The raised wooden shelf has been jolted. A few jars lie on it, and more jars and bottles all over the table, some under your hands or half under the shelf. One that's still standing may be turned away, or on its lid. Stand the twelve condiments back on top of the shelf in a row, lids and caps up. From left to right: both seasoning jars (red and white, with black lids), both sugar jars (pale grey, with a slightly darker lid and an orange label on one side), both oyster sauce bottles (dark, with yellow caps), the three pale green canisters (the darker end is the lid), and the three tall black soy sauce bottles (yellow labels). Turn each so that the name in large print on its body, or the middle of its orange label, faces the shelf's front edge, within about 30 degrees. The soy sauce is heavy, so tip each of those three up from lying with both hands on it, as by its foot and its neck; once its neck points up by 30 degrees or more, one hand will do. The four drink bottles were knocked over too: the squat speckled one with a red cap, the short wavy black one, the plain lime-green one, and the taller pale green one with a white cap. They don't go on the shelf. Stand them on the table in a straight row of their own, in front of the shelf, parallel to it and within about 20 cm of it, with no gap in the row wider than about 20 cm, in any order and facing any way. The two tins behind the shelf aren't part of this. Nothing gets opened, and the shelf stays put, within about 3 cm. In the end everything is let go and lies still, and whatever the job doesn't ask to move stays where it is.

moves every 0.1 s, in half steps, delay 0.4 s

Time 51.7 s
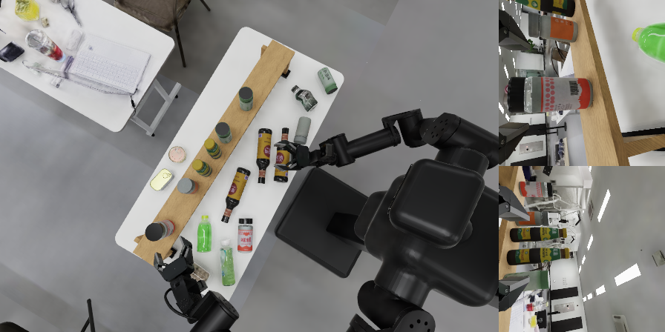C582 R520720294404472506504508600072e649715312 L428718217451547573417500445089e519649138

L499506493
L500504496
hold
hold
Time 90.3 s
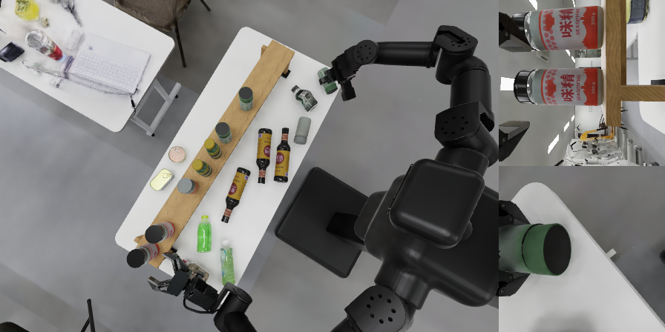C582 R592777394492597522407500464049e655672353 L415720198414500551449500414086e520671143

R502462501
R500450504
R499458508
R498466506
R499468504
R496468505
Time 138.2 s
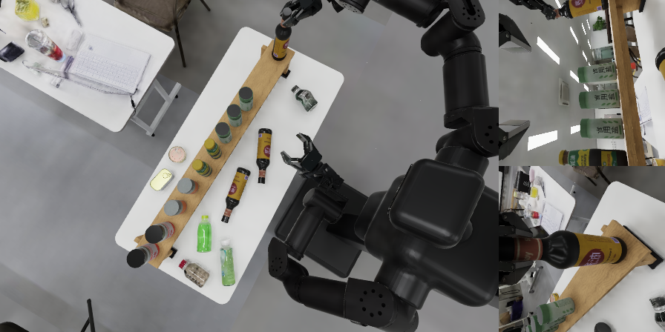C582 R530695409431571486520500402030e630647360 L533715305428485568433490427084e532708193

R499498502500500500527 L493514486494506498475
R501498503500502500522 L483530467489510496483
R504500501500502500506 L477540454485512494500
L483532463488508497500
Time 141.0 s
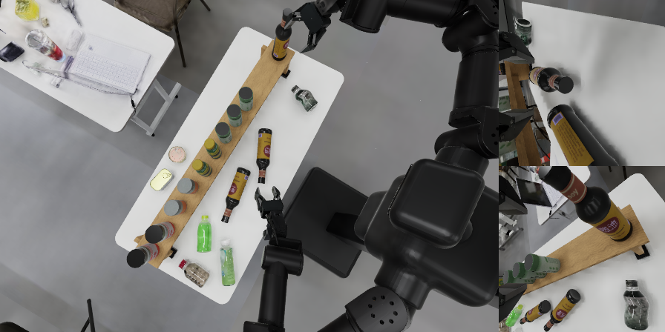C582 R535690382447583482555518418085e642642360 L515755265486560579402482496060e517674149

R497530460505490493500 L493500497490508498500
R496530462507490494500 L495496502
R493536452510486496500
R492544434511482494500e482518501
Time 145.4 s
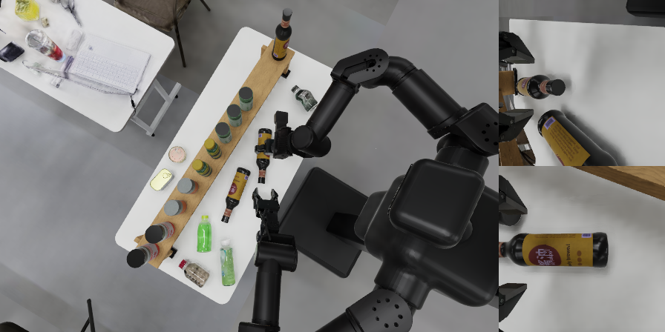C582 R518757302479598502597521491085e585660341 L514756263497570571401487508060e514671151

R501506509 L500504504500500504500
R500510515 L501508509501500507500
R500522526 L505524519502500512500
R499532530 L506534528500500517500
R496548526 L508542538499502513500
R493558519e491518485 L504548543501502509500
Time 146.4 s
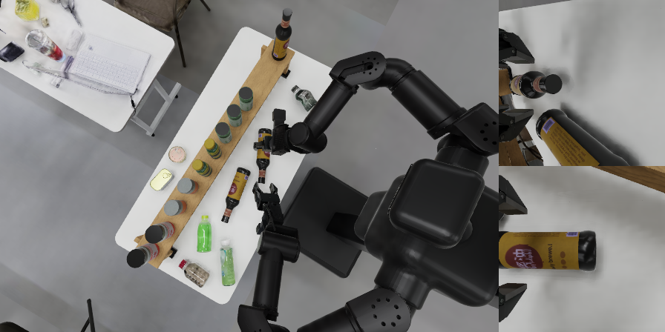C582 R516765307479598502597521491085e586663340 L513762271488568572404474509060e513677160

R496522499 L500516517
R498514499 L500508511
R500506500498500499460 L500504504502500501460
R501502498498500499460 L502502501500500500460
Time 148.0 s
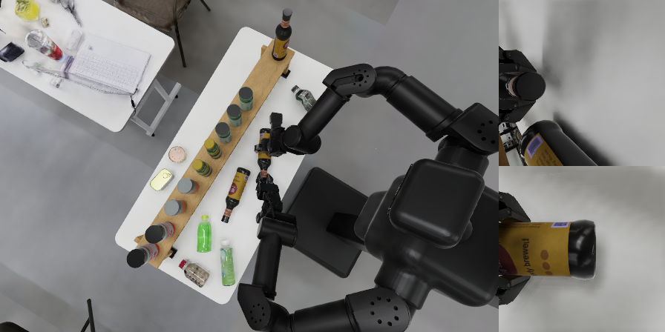C582 R516774308480598502598520491062e584667337 L514769280488569572404474510030e512683170

R501432520475516520490 L488406530477516521490e472456560
R501434520473518519490 L489406532477518521490e475454572
R503436519473518519490 L494406532475518520490
R504436517472518521490 L494404532475518520490
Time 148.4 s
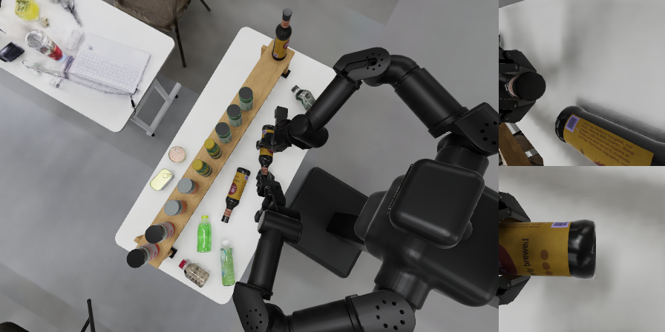C582 R517763309474596492595524482062e591662345 L514755281488576564407469519030e508676174

R504436517472518521490 L495404535475518520490
R501436518473520519490 L494406536475516520490
R502436516473520519490 L496408537475516520490
R500434515473518519490 L496408537476518523490e522370589
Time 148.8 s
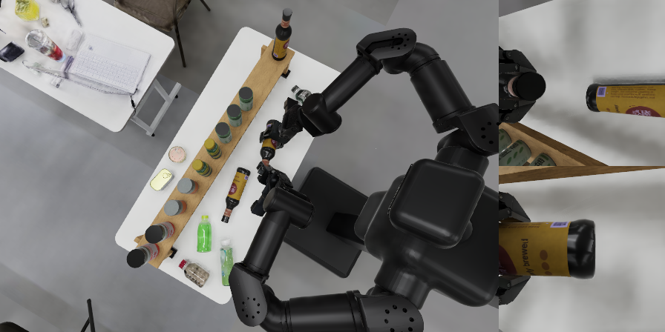C582 R519751311460589477588531465062e606660354 L514738286485585550415463538030e503665189

R499438513475516518490 L495416533478516522490e532368575
R497442512480516518490 L493422529479514520490
R498460510487510512490 L496448522487510512490
R497474507492506510490 L492466514494506509490
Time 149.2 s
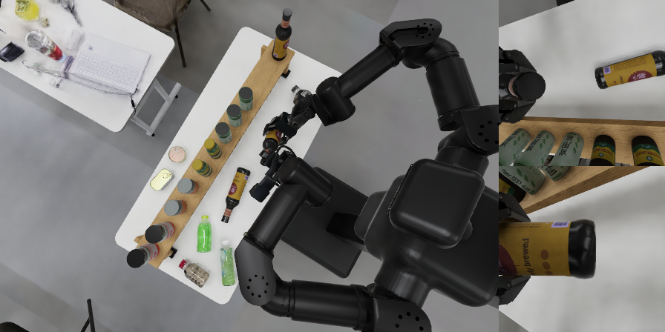C582 R520740313446577467578532447062e621659358 L514721293479592534426463556030e503648208

R497486503496502505490 L491482505498502506490e515466510
R497492501 L491492501e509478506
R497492501 L489494500
R497494501 L491494501
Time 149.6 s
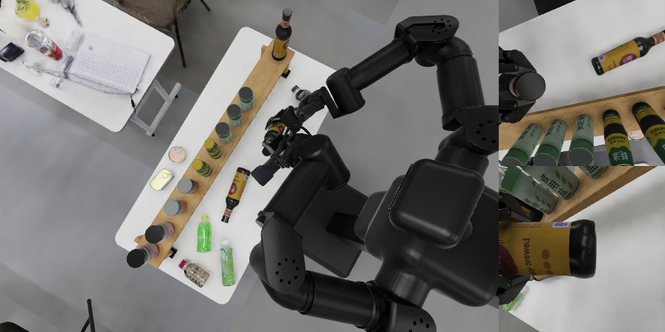C582 R520731315436567463570532436062e630659359 L515709298474593525435464567030e509629220

R497494501 L492494499
R497494501 L492496499
R499496502 L494496500
L494496500
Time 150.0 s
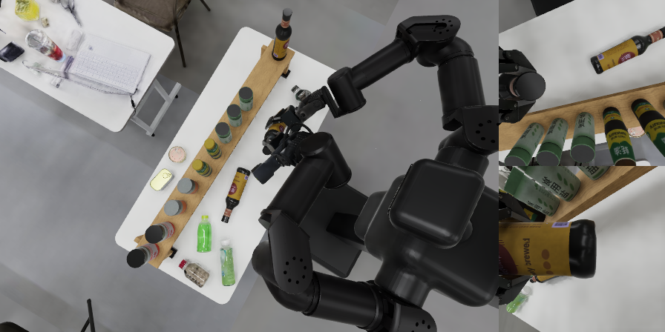C582 R520730315435565462569532435062e631659359 L515708298473593524436464568030e511625221

L494498500
L496498499
L496498499
hold
hold
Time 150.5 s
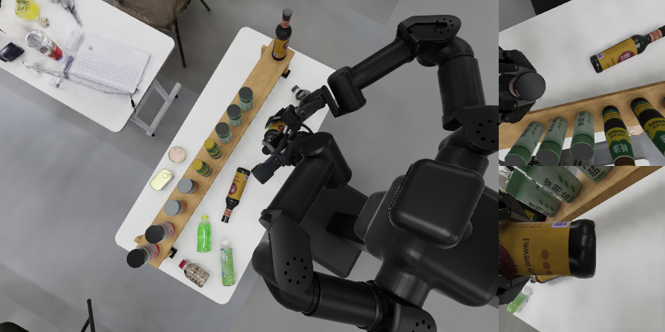C582 R520730315434565462569532435062e631658359 L515707298472593525437463568030e511625221

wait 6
L498498499500498500525
R502502501 L500498500500500500525
L504500501501502498520
R496496499 L512504498499502497506
R496494499 L515500495e508480501
R496496500 L517494494e511474500
R496496499 L513472494
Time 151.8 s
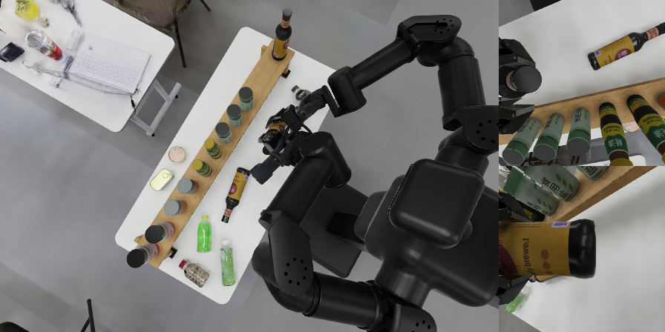C582 R521730315435566462570532435062e632659359 L513706298471592525436462567051e511624221

R496496500 L520460489
R496494511499500504490 L525444486
R494490521496502505490 L526436484
R499496519 L518460492e519452486
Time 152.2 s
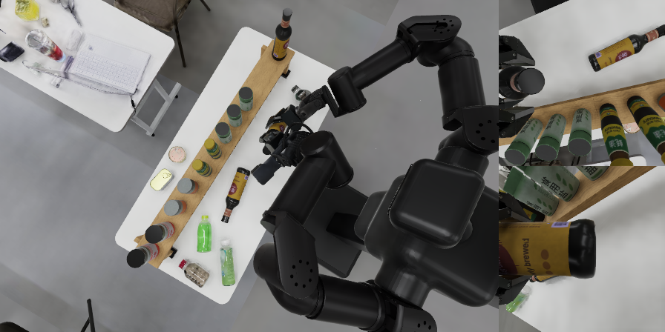C582 R521730315435566462569532435062e632659359 L514704297471593524436462567054e512621220

R494492536495508502490 L510488497e516466493
R489482554489510506490
R491484555493510508490 L504504500
R493488555493510508490 L506504500
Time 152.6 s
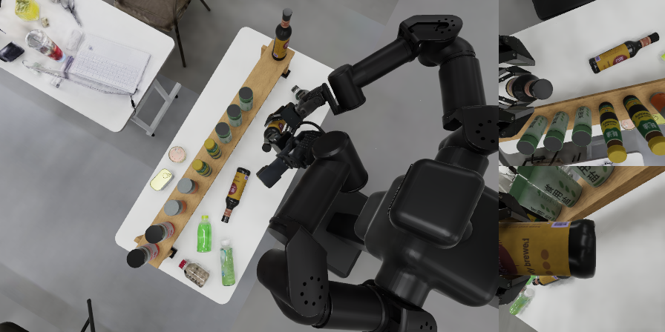C582 R519729317433563462568533435062e633658359 L518694295472593524436463567054e514615218

R489482558488510508490 L506504500
R485478574488514508490 L504504500e509486499
R492488546493510506490 L504502500e510484497
R494488541493508508490 L496496500
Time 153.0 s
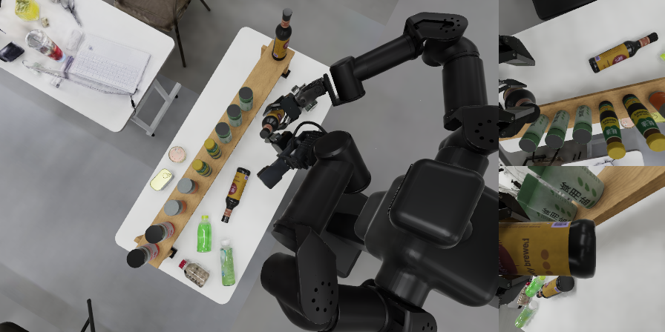C582 R517725326428558462563532429062e636658359 L518693294471592525436462567054e516611217

R489482554487512510490
R485478574487516510490
R488478573487516512490
R488478568483516515490
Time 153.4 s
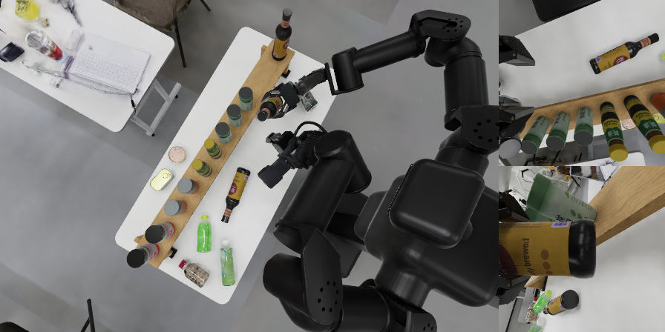C582 R515721337422551464556531423062e638659359 L519693295472593524437463568054e517609217

R489482558486516514490
R488484558483518515490
R485480559479520520490
R486488557479524520490
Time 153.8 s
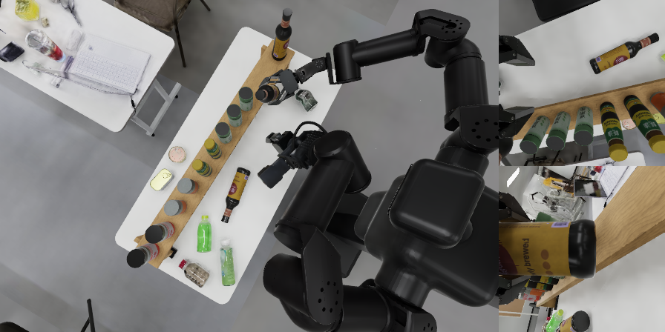C582 R512716350414540468545527415062e638660359 L519693294472593524437463568054e517609217

R487500544477524519490
R485512526477520519490 Le505490498
R482522519477520519490 Le505490498
R484532513481518516490e478556480
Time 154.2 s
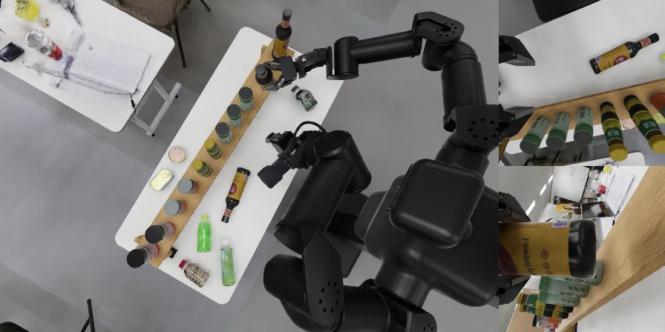C582 R509712363406524476529520406062e637664358 L518693294472593524437463568054e517609217

R486534507484514513490e480554479
R491528505487510510490
R495524502494506504490
R497518501497504503490
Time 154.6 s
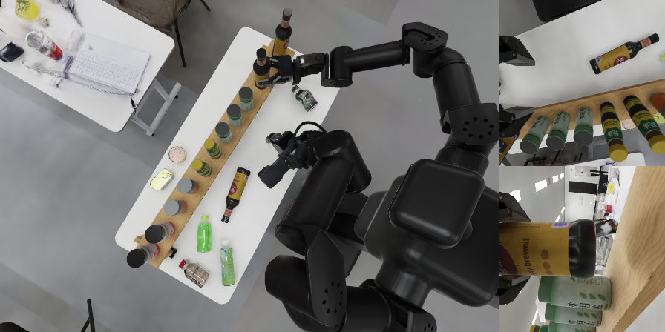C582 R505713369401508489511508401062e634671356 L518693294472593524436463568054e517608217

R497512503
R497512503
R497510501497502503490
R497510501
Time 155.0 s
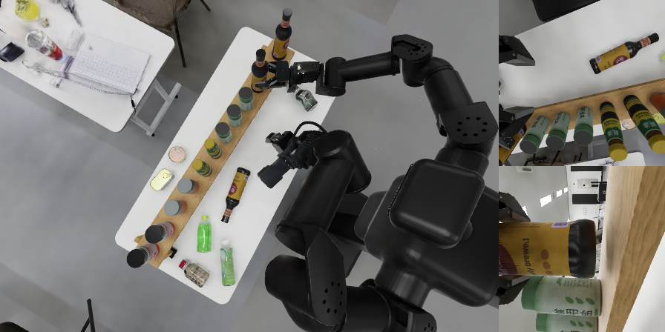C582 R504719370400502495505502400062e631678353 L518693294472593524437463568054e517608217

R498510499
hold
hold
hold
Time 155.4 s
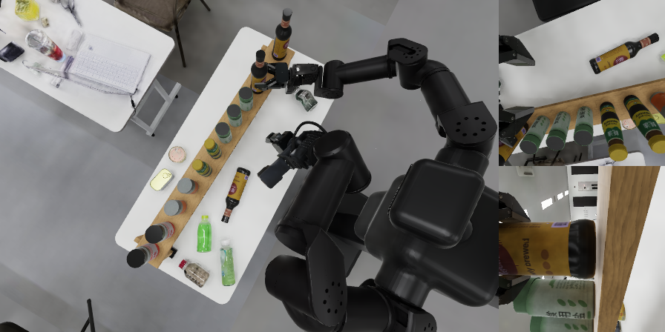C582 R503722370400501497503501400062e629680352 L518693294472593524436463568054e518608217

hold
R502502501500500500525 L497506492501500498505
R502502501500500500525 L491512484503500497505
R502508501501500498520 L479528466506498491500
R505514498501498496506 L472540452509496489500
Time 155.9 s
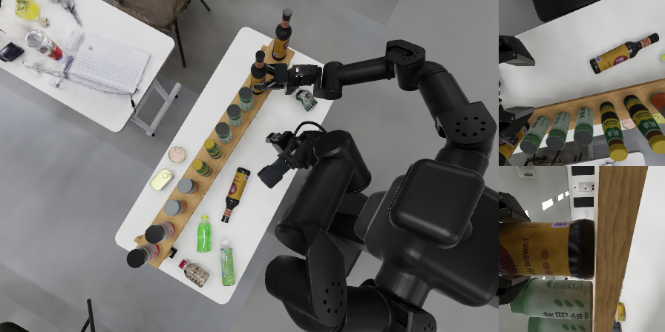C582 R503722371400500497503500400062e628681351 L518693294472593524436463568054e517608216

R505512498 L480532459506496491500
R509508499 L483534461504498491500
R513504501 L477538456509498489500
R513502501 L470544445508494486500
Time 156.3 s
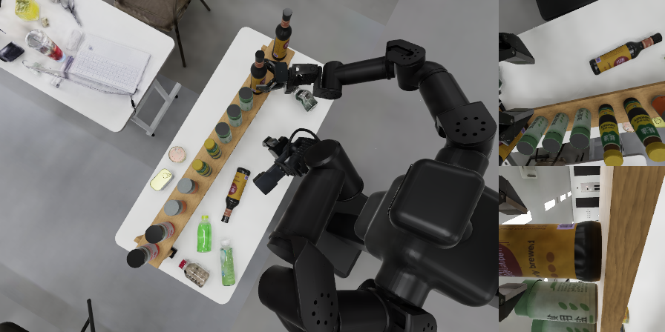C582 R503721371400499497503501400086e628681351 L515696291475593528435462566059e514610210

R525500502 L472544446507494488500
R537500500 L473546444507496488500
R542502502 L475546445508496486500
R544502498498502499500 L473546444508496486500
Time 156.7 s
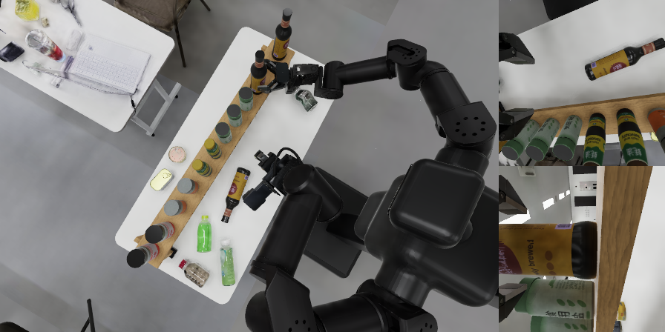C582 R504722371400500497503501400086e630681352 L510703283480592533431463562059e507616197

R547502495 L474546442508496486500
R548504493497500497500 L476546443508494486500
R533510481493502495500 L475544445508494486500
R521514470490506494500 L475544445508496486500
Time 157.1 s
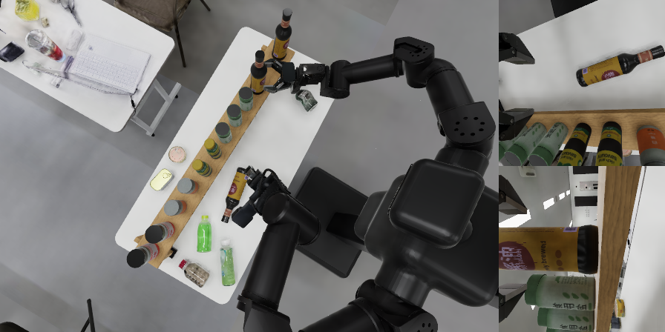C582 R510721371400499497503501400086e635679353 L503711273487591539426465557059e505624180

R514516460488504493500 L472544446507496488500e519552426
R502520451484504491500 L470546445507494488500e523552432
R493524443481508488500 L472546446510494487500
R487522435479506487500 L472544446510494487500
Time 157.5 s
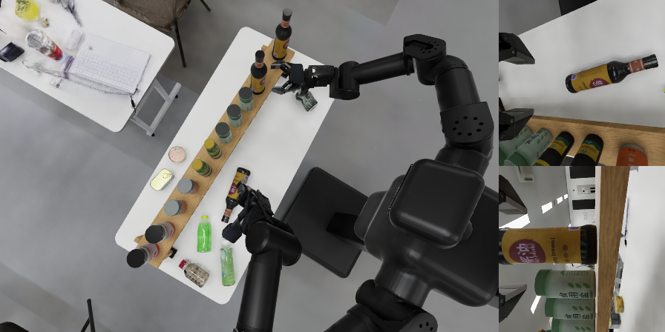C582 R518722368400501499501497400086e642676354 L497719262494589546422468553059e506632164

R484520433478506489500 L470546445508494486500
R482522432480506490500 L469546444508494486500
R483522431480506490500 L469546444507494488500
R482524432478508489500 L469546444507494488500
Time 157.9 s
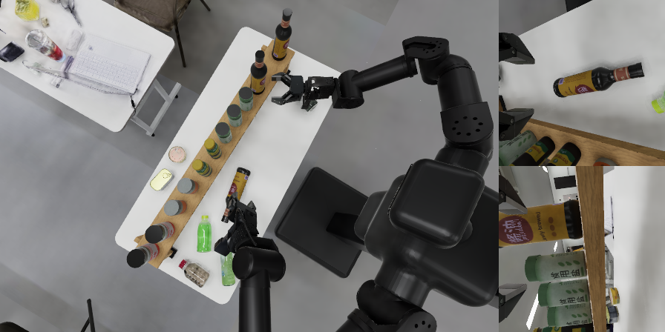C582 R518726359400509504495485401086e643676354 L491727252500586552418470549059e511641151

R482524428478506489500e486530488 L469546444507494488500
R483522429478506489500e484532485 L469546442507494488500
R484522433478508491500 L471546443507494488500
R483522431478506491500 L469546442507494488500
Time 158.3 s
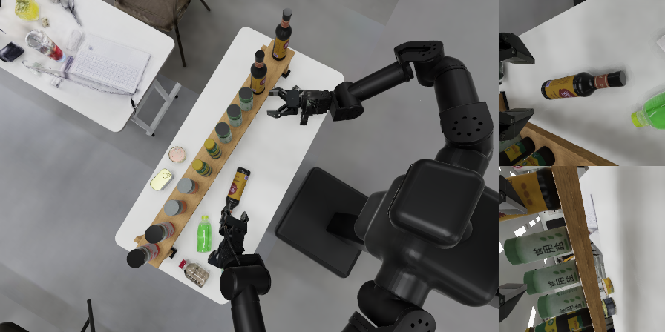C582 R514731346402518509487472405086e641678353 L485735243506581558414475545059e515647144

R483524431478506489500 L471546443507494488500
R481520434480508490500 L471548443507496488500
R481520434478508489500 L471550443505496487500
R483520435478506489500 L471550443505496487500
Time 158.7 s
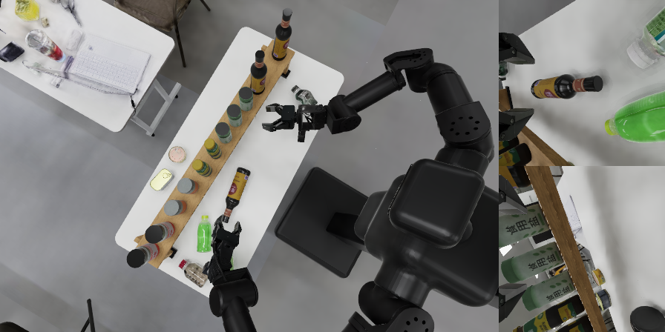C582 R511736333404527511478459412086e637684350 L478743233511576564411479540059e516650142

R482520432477508488500 L486532464503498493500
R481522430471510486500 L499518482e503514497
R486510454481506493500 L504504500
R489508463481508493500
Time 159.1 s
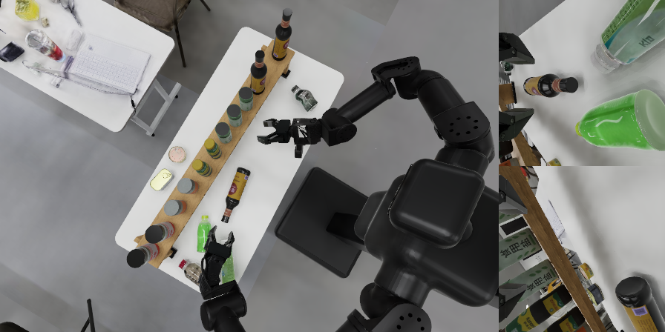C582 R507741320408537512469448420086e631689347 L472750222515570570408484536059e514655145

R489516459474512485500 L503502497
R485516446470512484500
R483514450469512485500e477532465
R485514451469512485500e479532461
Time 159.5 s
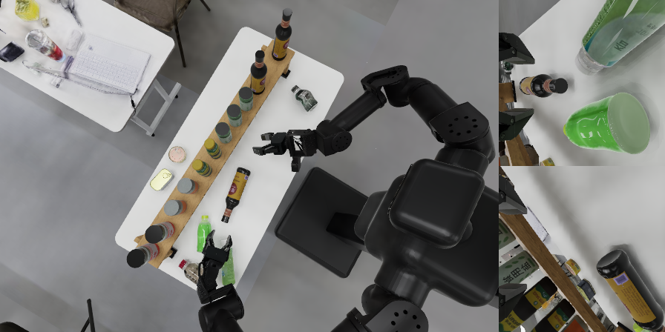C582 R504744309412546511459439432086e625694342 L470753219516569570408485535059e514658147

R488518450470514484500
R486518449470514484500
R484516448469512485500
R486514455469512485500
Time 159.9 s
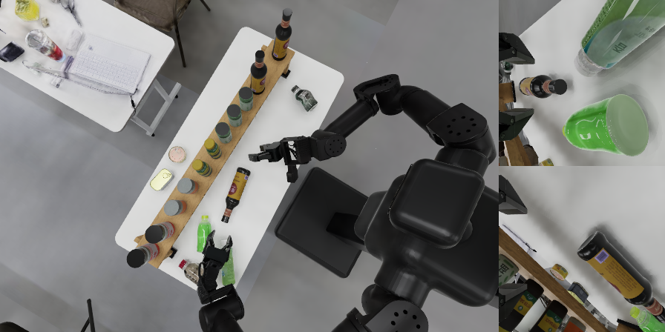C582 R502748300419559507446432450086e620699336 L471753219516569570407486535059e514658147

R489514459470514484500
R489512468470514484500
R492508473470514484500
R493506484470514484500
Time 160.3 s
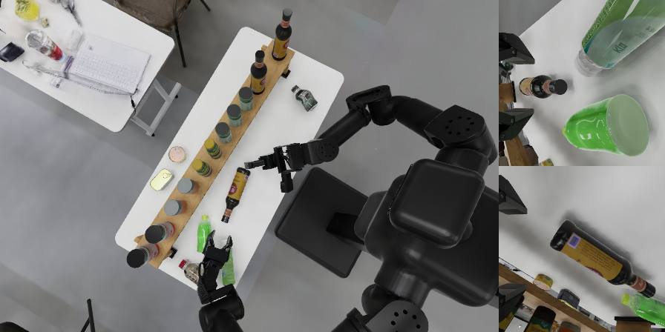C582 R499752289428569500434431471086e614704329 L471753219516569570408486535059e514658147

R494506483469514485500
R496506488470514484500
R497506486470514484500
R494504489472514484500
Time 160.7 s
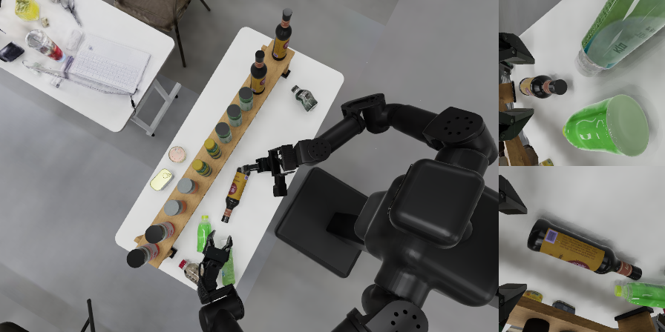C582 R498754283436577490424436494086e611707323 L471753219516569570408486535059e514658147

R496506488472512484500
R497504492482508491500
R496504494482508491500
R499506487476512486500
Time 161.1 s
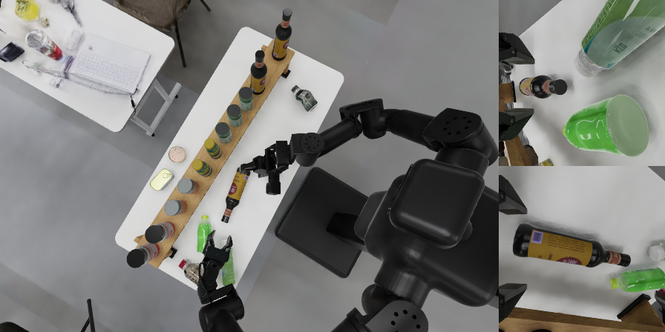C582 R497755279444580478417446515086e609708319 L471753219516569570408486535059e514658147

R498504495483510489500e487494499
R500502496493504495500e493492508
R498500506
hold
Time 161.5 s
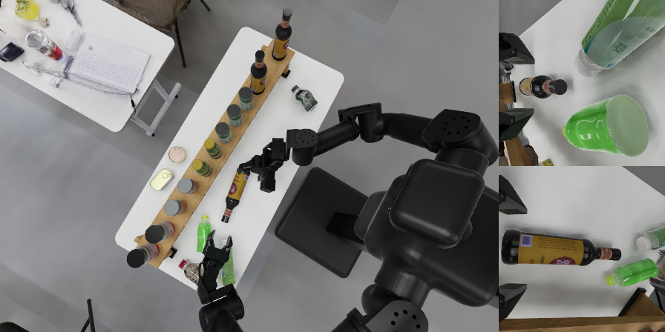C582 R496756277450580468414457528086e607709316 L471753219516569570408486535059e514658147

hold
hold
hold
hold
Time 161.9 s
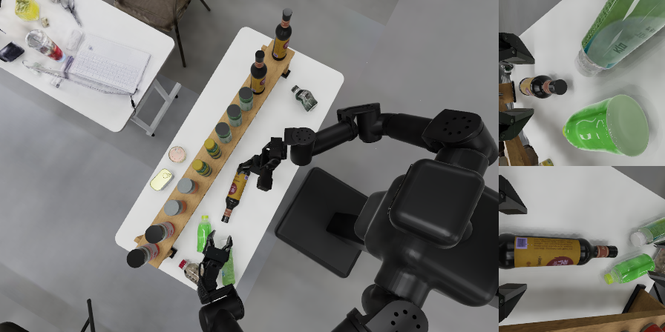C582 R496757276452580465414462533086e605709316 L471753219516569570408486535059e514658147

L501506507
L503514514
R493508497 L503528531
R487516495 L503538542
R477534482e473492491 L508544549
R468546477e464488483 L510548549498500499500
R466552478 L510546545
R466552473 L510540540
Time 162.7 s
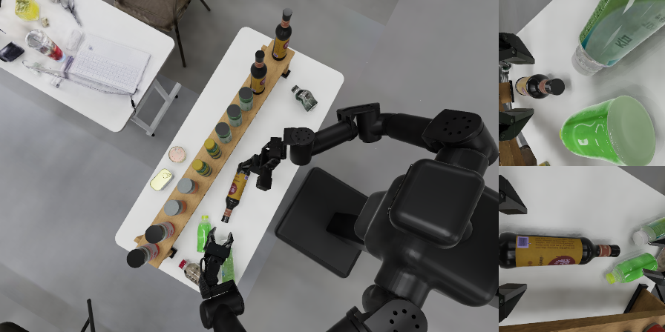C582 R495758276451580466414462533086e604708316 L471758223516570570407486535059e512660150

R471544475 L506532528
R478534480 L504524523
R486520488e475484497 L500516515
R493510491e483486506 L500508511
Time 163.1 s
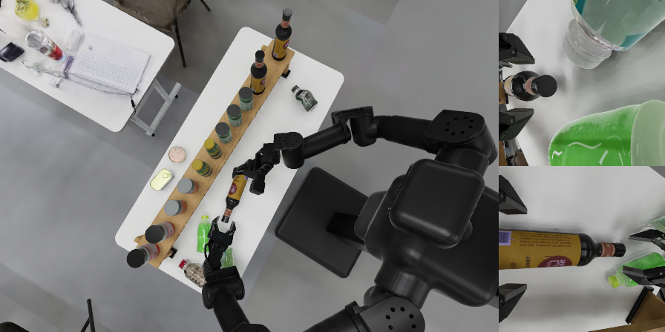C582 R489768272451580466414462533086e598707312 L473767233516570570407486535059e509665159

R496502500502498501460 L498502506500500500460
R499502502500500500460 L496500505502500501460
R500500500500500500463 L497500503501500503462
R501500498500500500477 L499500502499500502480
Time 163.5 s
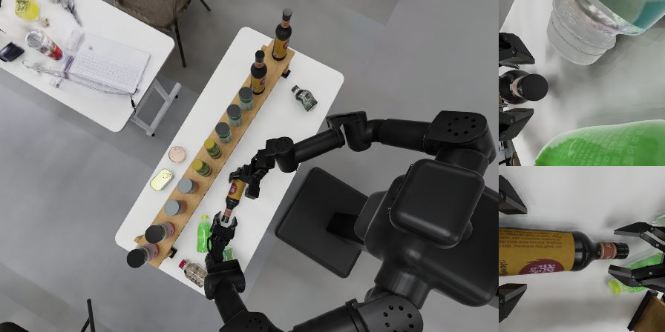C582 R485774269451580465414462534086e593705308 L475771237517570569407487535059e508669163

R501500498500500500476 L499500502500500500479
R501500498500500500476 L499500502500500500479
R501494498 L499494502
R500488500 L499488502
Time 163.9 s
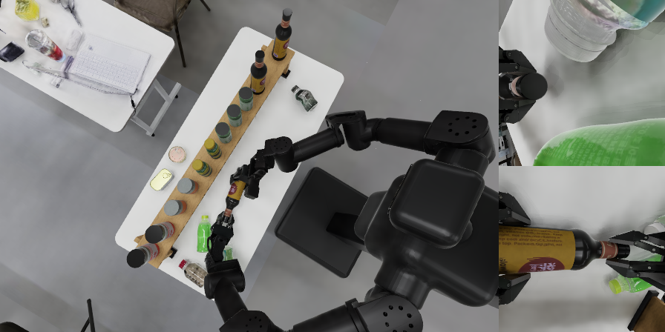C582 R485774269451580465414462533062e592704308 L474771237516570569408486535030e508669163

R499472497 L497470501
R498456499 L495454502
R499448502494502509490e513494533 L493440508499504508490
R500446504492506514490e523498539 L491432511495508513490
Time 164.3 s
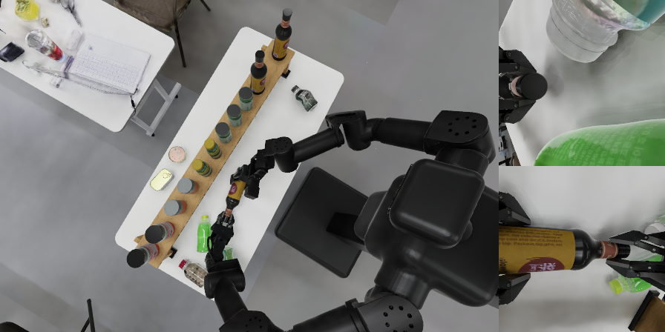C582 R485774269451580466414462534062e592704309 L475771237517570569407487536030e508668163

R505448509491510518490 L493428519491512518490
R508454507487514523490 L494426521488516523490e507454471
R512460507483518526490 L498426525486518524490e509460473
R514462508481520527490 L500424528485518526490
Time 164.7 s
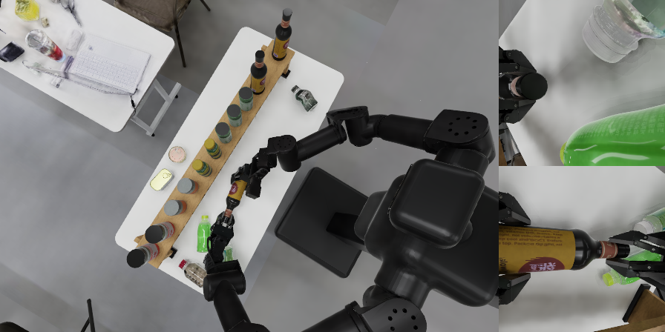C582 R486767269449578464415461536062e595704312 L475763237516572567409485538030e508662159

R511462509480520529490 L501424530485518526490
R511460509481518527490 L501424530487518527490
R510462506482518527490e552516499 L503426529487520527490
R509462504481518527490e549514496 L503426529485520526490
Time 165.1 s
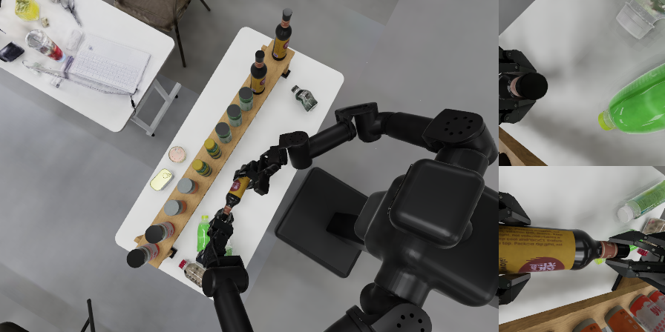C582 R488759270433565464427453549062e605708316 L475750241511582557417476551030e509653154

R509462506481518527490 L504428532485518526490
R509460506482520527490 L506428533484520528490
R507460505482520527490 L507428531484520528490
R505460504481518527490 L507428531485520526490
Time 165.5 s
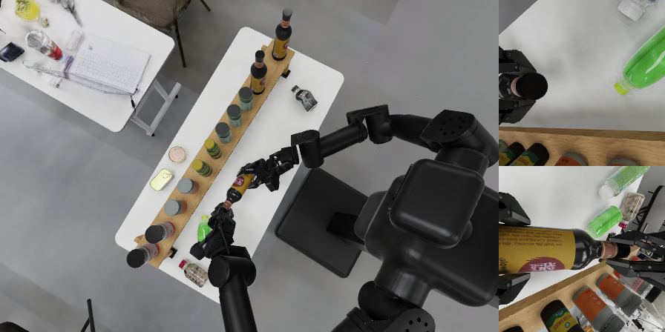C582 R490751272418546467445448565062e617713315 L476736246502589545431469565030e509645153

R503460503481518527490 L509430532483518526490
R503460503481520527490 L509432532482518527490
R501458503482520527490 L511432532484520528490
R499458502482518527490e499506482 L511432532484520528490e505424552
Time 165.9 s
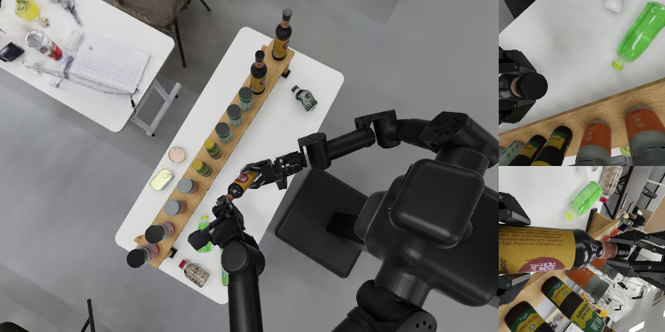C582 R492744273406525475465448578062e625716312 L477723251490593534447466578030e508637158

R497456501482518527490e491504484 L513432533484520528490e513412559
R496452500482518527490 L511430530484520530490
R494454498481518527490 L512434529484518530490
R496454499481518527490 L516436530484520528490e534418561
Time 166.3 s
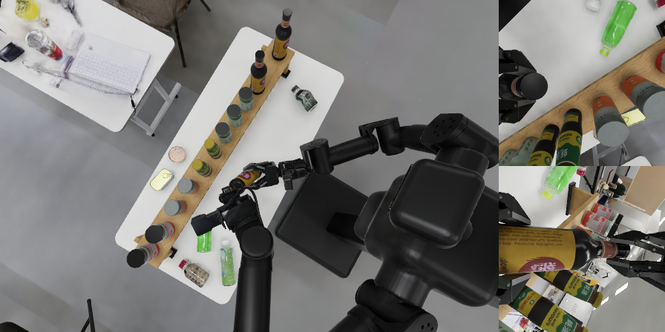C582 R493737274401504487486454588062e629719306 L480711257477594524465469588030e507627166

R495452502482518527490e469500481 L517436533484520528490e546412564
R493448501482518527490e460496488 L513432531484520530490
R489446500482516527490 L514436529484518530490
R489446500482518529490 L516436530484518528490e564428556
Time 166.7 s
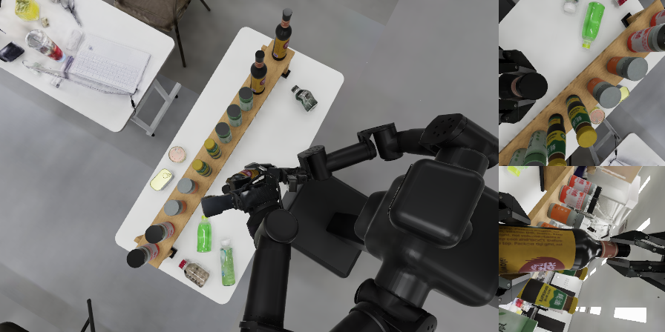C582 R493729275401484501507465594062e626720301 L484699263462591517483475595030e510612177

R491450501483516526490 L517442528486518524490e571428554
R489450500487514523490e448486494 L512444524488516525490
R491464501491510516490e454486512 L505460519493510519490
R492474499496504511490 L502472512496506511490
